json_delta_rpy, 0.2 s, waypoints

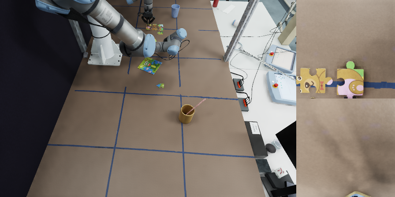R 432 93 19, -52 40 -75, -60 -80 0, 0. L 321 421 21, 0 0 -100, -100 1 0, 10. Camera 408 -1134 1004, -3 57 -82, 100 5 0

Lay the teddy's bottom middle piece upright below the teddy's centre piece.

{"right": {"position": {"x": 0.0, "y": -3.8, "z": -4.0}, "rotation": {"roll": -0.4, "pitch": 0.1, "yaw": -0.2}}, "left": {"position": {"x": -0.1, "y": -0.3, "z": -4.9}, "grip": 0.26}}
